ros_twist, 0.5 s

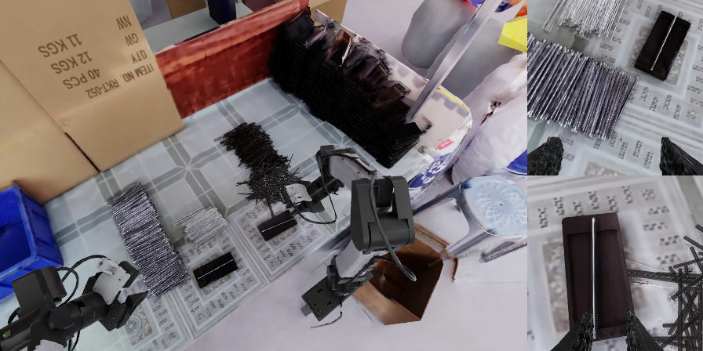R 247 -288 65, 19 63 -76, 97 -24 4, 24. L 273 168 168, 19 -58 -80, -95 -33 1, 62. Camera 9 -16 861, 42 -30 -86, -57 -82 0

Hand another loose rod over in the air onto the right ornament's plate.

right_twist: {linear: {x: 0.021, y: -0.057, z: 0.117}, angular: {x: -0.21, y: 0.10, z: -0.54}}
right_gripper: {position: 0.053}
left_twist: {linear: {x: 0.000, y: 0.000, z: 0.000}, angular: {x: 0.00, y: 0.00, z: 0.00}}
left_gripper: {position: 0.062}
